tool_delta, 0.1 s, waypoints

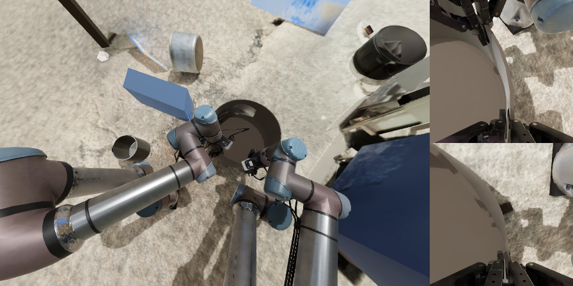R 145 677 63, -31 95 -6, -15 -11 -98, 4. L 9 671 120, 19 94 -28, -62 -11 -78, 4. Camera 837, -4 97 26, 100 4 0

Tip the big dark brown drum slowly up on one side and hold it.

R499497495499499500496 L502498496499501500496
